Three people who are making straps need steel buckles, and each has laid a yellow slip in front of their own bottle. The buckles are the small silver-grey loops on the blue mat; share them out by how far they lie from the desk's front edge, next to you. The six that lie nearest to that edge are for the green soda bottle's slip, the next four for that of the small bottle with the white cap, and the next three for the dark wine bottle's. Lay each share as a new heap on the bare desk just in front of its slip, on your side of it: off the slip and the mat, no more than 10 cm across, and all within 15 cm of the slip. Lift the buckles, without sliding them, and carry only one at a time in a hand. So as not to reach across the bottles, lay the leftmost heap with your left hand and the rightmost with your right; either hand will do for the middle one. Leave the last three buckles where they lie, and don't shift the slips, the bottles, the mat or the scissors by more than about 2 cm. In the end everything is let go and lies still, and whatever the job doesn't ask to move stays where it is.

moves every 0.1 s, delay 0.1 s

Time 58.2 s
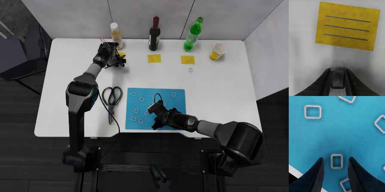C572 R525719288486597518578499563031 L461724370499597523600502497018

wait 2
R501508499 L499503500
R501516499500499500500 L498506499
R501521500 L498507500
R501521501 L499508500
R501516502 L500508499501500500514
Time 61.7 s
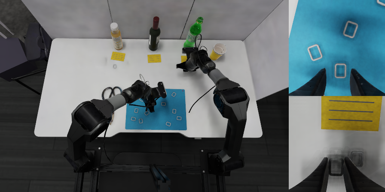C572 R565724362501597522600499502019 L515718312524597505524500403030

R505498506500503501490 L500505496
R503495502 L500505496
R503494502 L501504496
R502494502 L501504496
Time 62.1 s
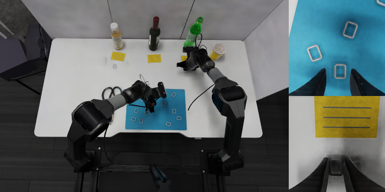C572 R566725364501598522600499500019 L515719312524597506524500403030

R502494502 L501504496
R502494502 L501504496
R502494502 L501504496
R502494502 L500504497
R502495501 L500503498
R502497500 L500502499
R501498500
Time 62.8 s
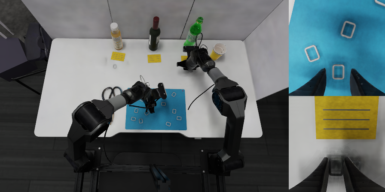C572 R566724364501598522600499499019 L515719311524597506524500403030

R501497500
R501497500
R501497500
R501498500
R501497500
R500498500
R500498500
R500497500
R500497500
R500498500
R500498500
R500498500
R500498500
R500501500 L500508501
R500505500 L499516501
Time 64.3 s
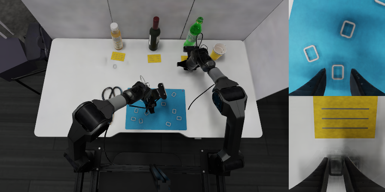C572 R566725364501598522600499499019 L515720311524597506524500403030

R500507500 L499521501
R500508500 L499521501
R500507500500501500514 L499516501
R500506501500501500507 L499511502
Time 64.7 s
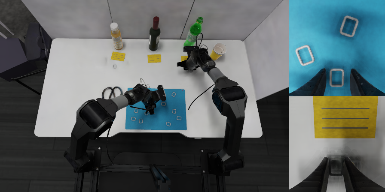C572 R566725364501598522600499499022 L515726310524597505524499403030

R500504500 L499507502501500500492
R500501500 L500505502501500500492
R500491500 L500505501500500501483
R500481499 L500504499500501501487
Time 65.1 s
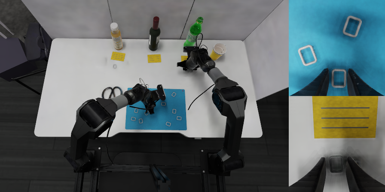C572 R566725364501598522600499498026 L515726312524597506525500403019

R498475490 L500504497499501501492
R496471483 L500503497499501501492
R491476462501501500512 L500502497499501501492
R485484443500502500512 L500501497
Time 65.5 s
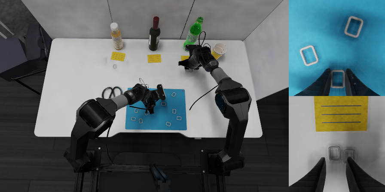C572 R566718360501598521600499497028 L515726312524597506525500403018

R480491427501502500506 L500494497
R479495422 L500487497
R479498419503502500500 L501477505500499501490
R479499418503502500500 L502468515501497499490
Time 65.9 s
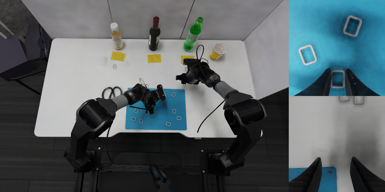C572 R560714335503598519600499494037 L515725311524597505525499403018

R479505418503502500500 L503465541503491497490
R479510418503502500500 L502467562504486496490
R481515427502502501500 L500477577504481495490
R484516435502502501500 L498489582503479495490
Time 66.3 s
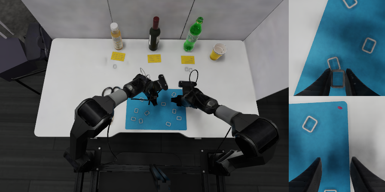C572 R553715306505598521600497492037 L518716324527596510534500406018

R488513455 L498502582503478495490
R491510470 L498509582503478495490
R494506485 L497513573503480496490
R497503494 L497515564502483496490
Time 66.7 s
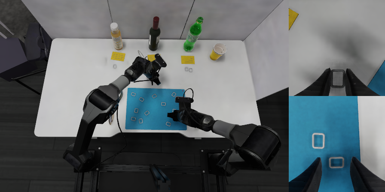C572 R550719292505597522599497489037 L520718351530593521557500418018

R498501498 L497511546502488498490
R499501498 L496507532501491499490
R499501498 L496501517501495500490
R499501498 L496496509
